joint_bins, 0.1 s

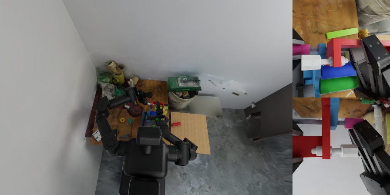R joints -11 -33 56 -124 72 50 15, 473 -73 257, 97 21 -10, 10 -2 99, 35. L joints -82 36 -85 -97 31 46 -58, 479 41 234, -6 -44 -90, -99 11 1, 17. Camera -85 14 1424, 47 2 -88, 9 -100 2

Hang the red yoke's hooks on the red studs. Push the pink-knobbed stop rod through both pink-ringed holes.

128 128 128 128 128 128 128 43 133 131 132 129 131 120 130 2
